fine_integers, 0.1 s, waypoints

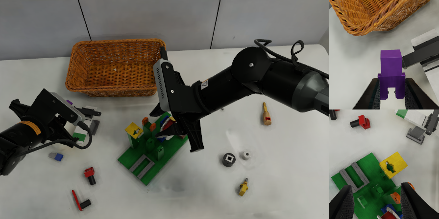R 257 4 203, 2 70 -71, 96 18 20, 41. L 351 247 121, 73 -17 -66, -50 -78 -36, 21. Camera -1 15 684, 52 -4 -85, -9 -100 0
25717,444,20274,-15510,-20337,-8490,4056,35136,24664,12092,-25802,9822,-12414,2093

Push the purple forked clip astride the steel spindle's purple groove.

25717,1598,19926,-14377,-21233,-7951,3982,34628,22272,12965,-25426,10752,-13606,0
